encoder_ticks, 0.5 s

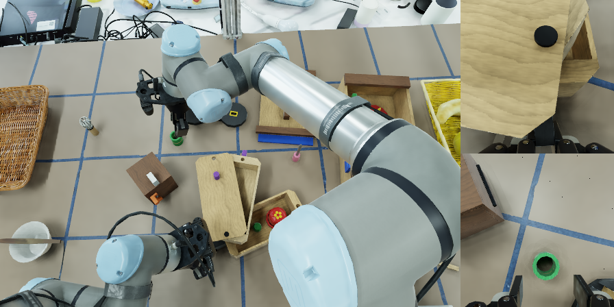R joints 118 -45 66 -116 -77 -77, 599 170 87, -6 23 -97, 97 26 0, 54. L joints -101 -98 -157 -1 67 57, 271 79 21, 15 -43 -89, -95 -33 0, 17. Camera 174 -3 817, 41 3 -91, -3 -100 -4
3394,1540,2798,731,1169,1176,54,901,935,267,2037,2806,2699,17

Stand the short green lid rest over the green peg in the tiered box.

3398,1562,2804,702,1171,1181,54,901,935,267,2037,2806,2699,0
